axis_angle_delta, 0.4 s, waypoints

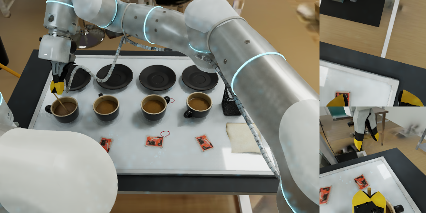R 686 364 159, -70 21 -69, 34 94 -7, 4. L 485 427 110, 0 0 -100, -16 99 0, 67. Camera 68 42 831, 64 -3 -77, -3 -100 1

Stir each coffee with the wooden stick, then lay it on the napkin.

right position: 1.8 0.8 0.0; rotation: 0.41 -0.91 -0.04 6.8; gripper: 0.0
left position: 0.0 0.0 0.0; rotation: -0.02 0.57 -0.82 0.1; gripper: 6.8
